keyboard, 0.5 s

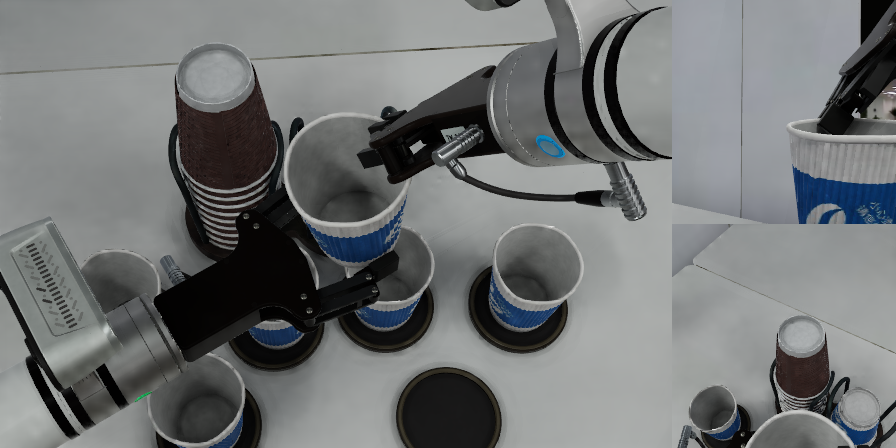R 35 449 303, -43 79 43, 77 7 63, 5. L 9 532 280, 84 0 54, 54 0 -84, 63. Camera 782, 0 88 47, 100 0 0

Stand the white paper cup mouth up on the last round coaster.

R> x5 L> a9 f1 s5
